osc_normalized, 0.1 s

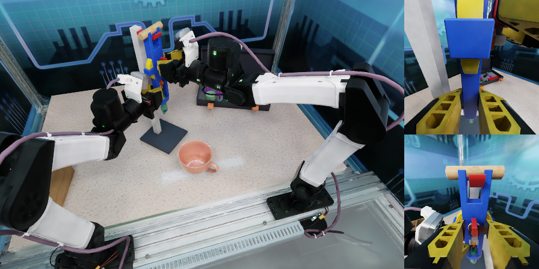R 354 23 354, 72 70 0, 70 -72 3, 34. L 362 60 259, 70 -72 1, -72 -70 0, 22. Camera -225 73 694, 64 -17 -75, -26 -96 0

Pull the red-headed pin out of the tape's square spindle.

[0.000, 0.000, 0.000, 0.000, 0.000, 0.000, 0.35, 0.000, 0.000, 0.000, 0.000, 0.000, 0.000, 1.00]
